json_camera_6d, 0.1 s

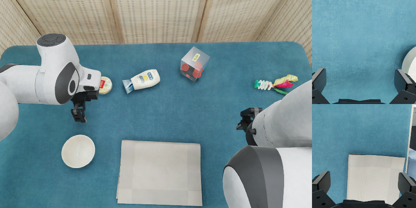R 211 103 534, 0 34 94, 1 94 -34, 85. L -259 22 820, 0 56 83, 1 83 -56, 85. Camera 863, 1 -38 -93
{"right": {"position": [0.211, 0.103, 0.534], "rotation": [1.000, -0.012, 0.006, 0.014, 0.941, -0.338], "gripper": 0.085}, "left": {"position": [-0.259, 0.022, 0.820], "rotation": [1.000, -0.005, 0.006, 0.007, 0.831, -0.556], "gripper": 0.085}}

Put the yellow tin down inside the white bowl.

{"right": {"position": [0.211, 0.103, 0.534], "rotation": [1.000, -0.012, 0.006, 0.014, 0.941, -0.338], "gripper": 0.085}, "left": {"position": [-0.250, -0.010, 0.837], "rotation": [1.000, -0.003, 0.011, 0.008, 0.840, -0.542], "gripper": 0.085}}
